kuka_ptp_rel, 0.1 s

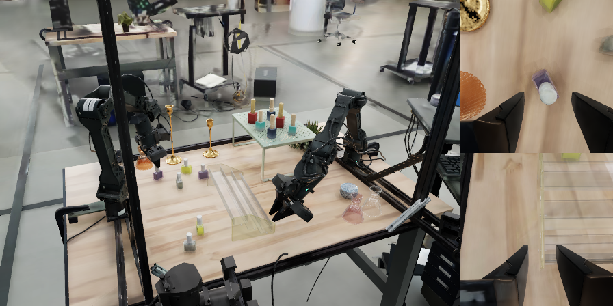R joints 36 126 91 -20 27 32, -251 21 72, 6 69 -72, 100 -9 0, 24. L joints 53 83 50 -50 8 44, 189 288 74, 2 -20 -98, -99 -14 1, 42. Camera -1062 483 789, 82 -32 -48, -37 -93 0

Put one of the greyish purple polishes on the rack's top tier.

R: PTP_REL {A1 -0.48, A2 1.21, A3 0.65, A4 0.71, A5 -0.31, A6 -0.45}
L: PTP_REL {A1 -0.12, A2 0.49, A3 -0.93, A4 1.63, A5 0.22, A6 0.01}
L: GRIP(36.3)
